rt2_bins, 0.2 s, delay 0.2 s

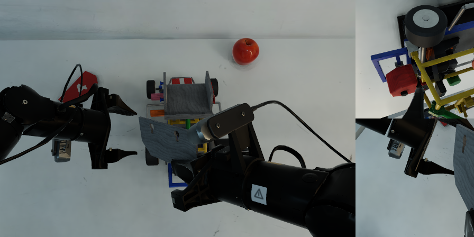R 262 16 291, 44 66 -61, 57 -73 -38, 4. L 378 116 184, 28 -60 -75, 95 3 32, 72. Camera 97 23 684, 53 0 -85, -1 -100 0

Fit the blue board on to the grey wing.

0 128 128 128 128 128 128 255 129 125 110 127 135 128 71
